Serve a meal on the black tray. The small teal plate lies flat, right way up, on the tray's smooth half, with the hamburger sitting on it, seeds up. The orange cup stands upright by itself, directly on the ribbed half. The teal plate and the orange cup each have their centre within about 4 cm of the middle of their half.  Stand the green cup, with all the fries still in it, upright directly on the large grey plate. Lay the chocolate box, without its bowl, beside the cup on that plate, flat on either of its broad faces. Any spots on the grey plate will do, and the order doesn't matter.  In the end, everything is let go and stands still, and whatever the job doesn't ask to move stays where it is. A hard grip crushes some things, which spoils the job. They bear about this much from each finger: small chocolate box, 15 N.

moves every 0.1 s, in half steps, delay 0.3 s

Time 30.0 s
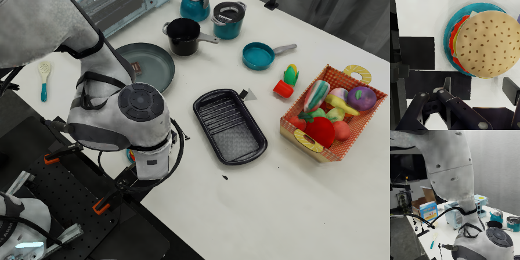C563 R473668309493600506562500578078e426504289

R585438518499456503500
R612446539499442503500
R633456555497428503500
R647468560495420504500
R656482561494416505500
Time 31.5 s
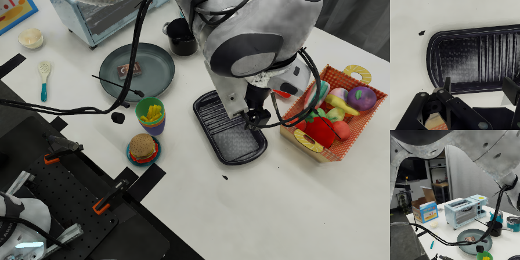C563 R530643333493600498465500594078e440514295

R517516490496492506500
R515514489495494504500
R512514488497494503500
R511514491497494503500
R507512492
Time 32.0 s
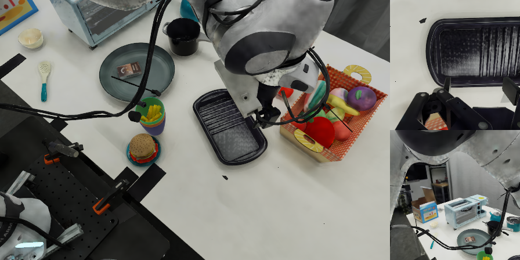C563 R533644333492600497462500592078e444517296

R505506497
hold
hold
R496496502
R497496499
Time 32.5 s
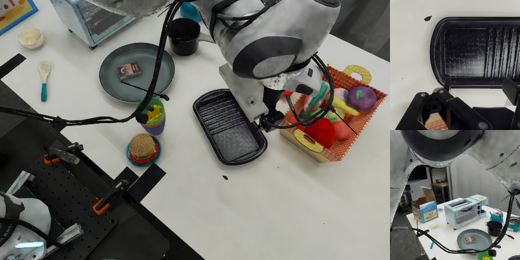C563 R534646332490599495459501591078e446519296

R497498497
R497498497
R497498497
R497498497
R497498497
R497498497
R497498497
R497498497
R497498497
R497498497
R497498497
R497498499
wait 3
